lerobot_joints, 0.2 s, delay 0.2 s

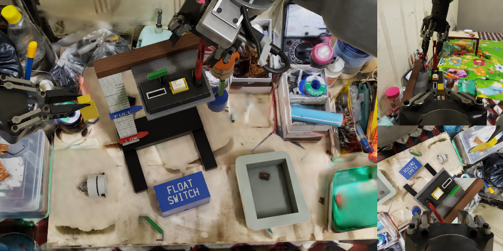R joints 60 53 -79 96 20 6 -70, 498 -49 471, 15 27 -95, 45 84 31, 52. L joints -7 -7 41 -115 -68 15 44, 422 111 476, 25 -87 -42, -96 -28 0, 12. Camera 121 -30 1148, 36 -2 -93, -4 -100 0
{"right_j1.pos": 60.2, "right_j2.pos": 53.4, "right_j3.pos": -78.6, "right_j4.pos": 96.0, "right_j5.pos": 20.3, "right_j6.pos": 5.9, "right_j7.pos": -69.5, "right_grip.pos": 54, "left_j1.pos": -6.8, "left_j2.pos": -6.6, "left_j3.pos": 41.3, "left_j4.pos": -114.6, "left_j5.pos": -67.8, "left_j6.pos": 15.4, "left_j7.pos": 44.1, "left_grip.pos": 12}

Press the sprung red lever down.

{"right_j1.pos": 59.3, "right_j2.pos": 57.5, "right_j3.pos": -78.4, "right_j4.pos": 96.8, "right_j5.pos": 20.6, "right_j6.pos": 2.0, "right_j7.pos": -67.0, "right_grip.pos": 53, "left_j1.pos": -6.8, "left_j2.pos": -6.6, "left_j3.pos": 41.3, "left_j4.pos": -114.6, "left_j5.pos": -67.8, "left_j6.pos": 15.4, "left_j7.pos": 44.1, "left_grip.pos": 0}
